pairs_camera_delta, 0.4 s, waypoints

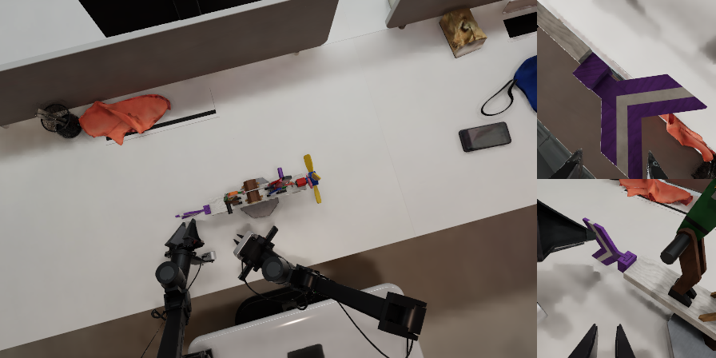R -83 171 1196, -74 -44 51, 57 -81 13, 14. L -237 135 1241, 9 -85 52, -72 30 62, 43. Camera 1353, 0 -16 -99

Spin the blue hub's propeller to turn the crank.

R: position x=+0 y=+0 z=+0 rotation rx=-0.1 ry=+0.0 rz=+0.0 grip=+1 | L: position x=-1 y=+5 z=-2 rotation rx=-0.2 ry=+0.5 rz=+0.0 grip=+1
